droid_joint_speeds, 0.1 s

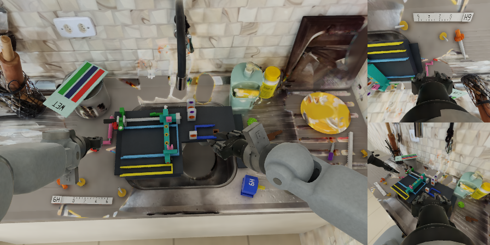R joints -111 -23 71 124 109 -30 12, 496 -166 178, 59 42 -69, 57 -82 0, 35. L joints -76 -91 154 -115 1 4 -3, 545 216 91, 53 -2 -85, 5 100 0, 33. Camera 126 -62 952, 48 -2 -88, -4 -100 0

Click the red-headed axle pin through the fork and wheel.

[0.00, 0.00, 0.00, 0.00, 0.00, 0.00, 0.00, 0.66, 0.02, -0.10, 0.17, 0.29, 1.18, -0.48, -0.42, 0.67]
